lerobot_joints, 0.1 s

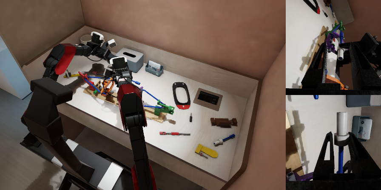R joints 45 132 -116 28 -9 -60, 418 50 135, 64 39 -67, 72 2 70, 19. L joints -7 140 -105 -1 -82 -33, 488 139 165, 9 -99 -12, -45 -15 88, 30. Camera -192 -428 854, 57 35 -74, 52 -85 0
{"right_j1.pos": 44.6, "right_j2.pos": 132.3, "right_j3.pos": -115.9, "right_j4.pos": 27.8, "right_j5.pos": -9.1, "right_j6.pos": -59.5, "right_grip.pos": 19, "left_j1.pos": -6.9, "left_j2.pos": 140.1, "left_j3.pos": -104.6, "left_j4.pos": -1.3, "left_j5.pos": -81.6, "left_j6.pos": -33.1, "left_grip.pos": 29}

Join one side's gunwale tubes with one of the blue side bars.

{"right_j1.pos": 45.5, "right_j2.pos": 132.7, "right_j3.pos": -114.4, "right_j4.pos": 25.1, "right_j5.pos": -9.3, "right_j6.pos": -60.7, "right_grip.pos": 0, "left_j1.pos": -6.9, "left_j2.pos": 140.1, "left_j3.pos": -104.6, "left_j4.pos": -1.3, "left_j5.pos": -81.6, "left_j6.pos": -33.1, "left_grip.pos": 29}
